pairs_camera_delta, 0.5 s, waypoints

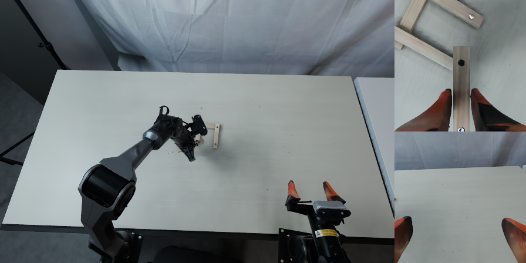R 344 168 685, 4 -75 66, 100 8 2, 99. L -28 51 861, 23 32 92, 37 84 -39, 18. Camera 872, -1 -41 -91

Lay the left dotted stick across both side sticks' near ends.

R: position x=+0 y=+0 z=+0 | L: position x=+27 y=-23 z=+7 rotation rx=+0.0 ry=+9.1 rz=+17.2 grip=-18
